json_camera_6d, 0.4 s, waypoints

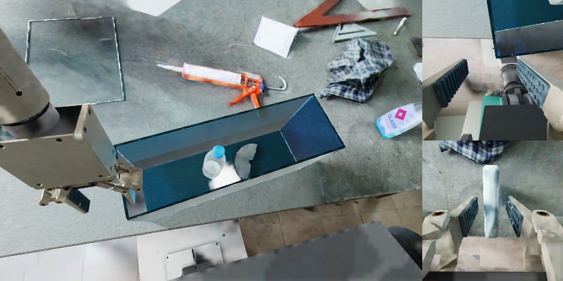R 675 -139 537, -12 25 96, 98 -13 15, 38. L -161 97 318, -5 62 78, 98 -12 15, 62. Base. Head -14 69. Camera 631, 9 -37 -92
{"right": {"position": [0.675, -0.139, 0.537], "rotation": [-0.159, -0.960, 0.231, 0.980, -0.126, 0.154], "gripper": 0.038}, "left": {"position": [-0.161, 0.097, 0.318], "rotation": [-0.193, -0.774, 0.603, 0.980, -0.124, 0.155], "gripper": 0.062}, "base": [0.000, 0.000, 0.000], "head": [-0.247, 1.200]}

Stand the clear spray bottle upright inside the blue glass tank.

{"right": {"position": [0.673, -0.137, 0.540], "rotation": [-0.149, -0.961, 0.235, 0.983, -0.117, 0.143], "gripper": 0.038}, "left": {"position": [-0.161, 0.097, 0.317], "rotation": [-0.187, -0.782, 0.595, 0.981, -0.117, 0.154], "gripper": 0.062}, "base": [0.000, 0.000, 0.000], "head": [-0.248, 1.193]}
